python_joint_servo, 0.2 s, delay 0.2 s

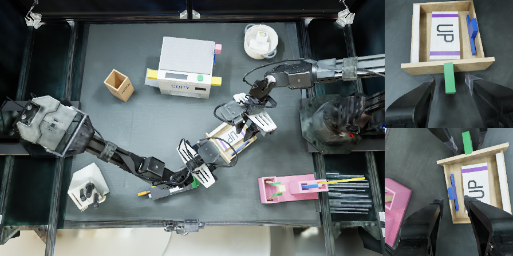R joints -13 -7 43 43 52 -64, -50 -160 97, -49 25 -83, 81 47 -34, 26. L joints -24 36 3 67 47 -110, -93 -70 28, 46 -61 -65, -80 -60 0, 41. Camera -236 -4 906, 25 0 -97, -1 -100 0
right.servo_j([-0.223, -0.121, 0.748, 0.748, 0.908, -1.110])
right.gripper.move(0.026)
left.servo_j([-0.427, 0.633, 0.052, 1.173, 0.813, -1.913])
left.gripper.move(0.041)

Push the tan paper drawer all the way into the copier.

right.servo_j([-0.062, -0.172, 0.860, 0.682, 0.651, -1.121])
right.gripper.move(0.025)
left.servo_j([-0.427, 0.633, 0.052, 1.173, 0.814, -1.913])
